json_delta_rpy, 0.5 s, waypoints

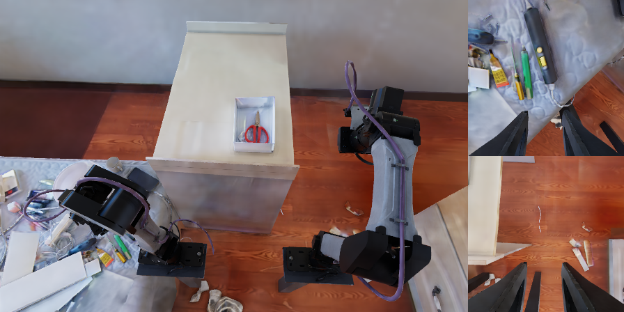R 275 -279 463, 48 -1 -88, -1 -100 1, 31. L 99 456 188, 13 12 -98, 65 -76 0, 30. Camera -163 28 1071, 53 2 -85, 4 -100 0

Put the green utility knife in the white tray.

{"right": {"position": {"x": 0.0, "y": 0.1, "z": 0.1}, "rotation": {"roll": 0.1, "pitch": 0.0, "yaw": 0.1}, "grip": 0.36}, "left": {"position": {"x": -23.5, "y": 42.6, "z": -148.0}, "rotation": {"roll": 1.3, "pitch": -2.0, "yaw": 4.1}, "grip": 0.33}}
